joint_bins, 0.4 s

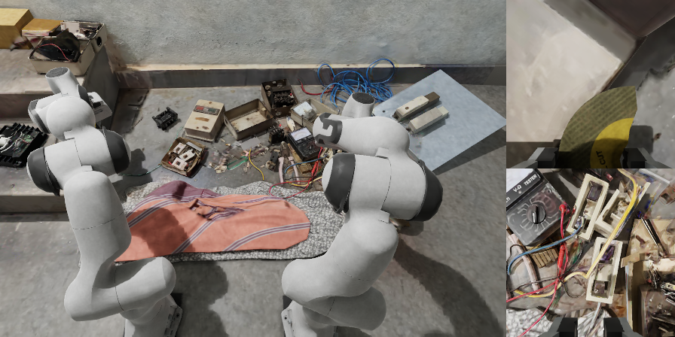R joints -21 11 8 -124 -2 135 43, 541 -387 208, 0 0 -100, -18 -98 0, 17. L joints 18 40 13 -83 -9 122 37, 637 598 186, -1 1 -100, 66 -75 -1, 46. Camera -179 -43 1141, 56 -1 -83, 2 -100 3

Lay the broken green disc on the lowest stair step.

128 128 128 128 128 128 128 61 140 139 127 145 128 123 149 139
